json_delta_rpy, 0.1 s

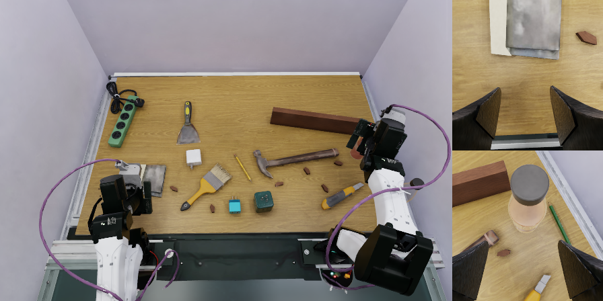R 313 -433 159, 75 -40 -52, -46 -89 2, 83. L 158 316 64, 68 -1 -73, -1 -100 1, 59. Camera -163 35 942, 50 0 -87, -1 -100 0

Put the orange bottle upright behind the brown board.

{"right": {"position": {"x": -0.3, "y": -0.1, "z": -0.7}, "rotation": {"roll": 0.0, "pitch": 0.0, "yaw": -0.2}}, "left": {"grip": 0.70}}
